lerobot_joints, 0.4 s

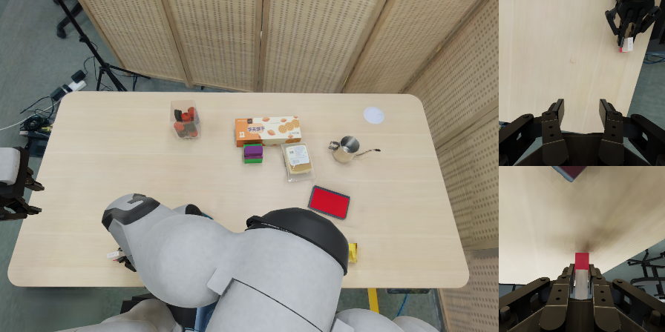R joints 53 35 14 -119 110 151 -14, 182 360 39, -27 73 -63, -94 -33 3, 17. L joints 14 -32 26 -152 17 122 58, 279 495 266, 0 1 -100, -97 -25 0, 45. Camera 161 -7 872, 37 2 -93, 9 -100 1
{"right_j1.pos": 53.5, "right_j2.pos": 35.2, "right_j3.pos": 14.3, "right_j4.pos": -118.5, "right_j5.pos": 109.8, "right_j6.pos": 151.1, "right_j7.pos": -14.0, "right_grip.pos": 20, "left_j1.pos": 13.7, "left_j2.pos": -32.3, "left_j3.pos": 26.5, "left_j4.pos": -152.3, "left_j5.pos": 16.5, "left_j6.pos": 121.6, "left_j7.pos": 58.4, "left_grip.pos": 53}

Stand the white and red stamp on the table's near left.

{"right_j1.pos": 54.1, "right_j2.pos": 36.5, "right_j3.pos": 14.1, "right_j4.pos": -117.0, "right_j5.pos": 110.8, "right_j6.pos": 152.4, "right_j7.pos": -15.6, "right_grip.pos": 1, "left_j1.pos": 13.7, "left_j2.pos": -32.3, "left_j3.pos": 26.5, "left_j4.pos": -152.3, "left_j5.pos": 16.5, "left_j6.pos": 121.6, "left_j7.pos": 58.4, "left_grip.pos": 53}
